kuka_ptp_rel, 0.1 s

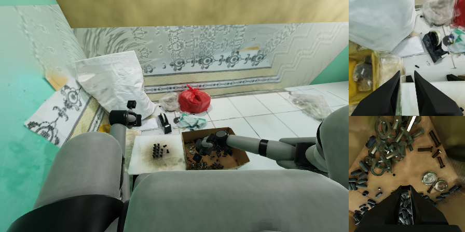R joints -24 42 -63 -93 -56 -6 -59, 392 -124 35, 0 2 -100, 59 81 2, 19. L joints 12 17 12 -132 13 80 -5, 515 285 218, 62 2 -79, 2 -100 -1, 30. Torso joints 13. Base. Camera 65 59 732, 69 -1 -72, -1 -100 0

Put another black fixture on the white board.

R: PTP_REL {A1 -1.43, A2 2.40, A3 -0.52, A4 -4.32, A5 2.10, A6 1.93, A7 -1.56}
R: GRIP(0.0)
L: GRIP(29.3)
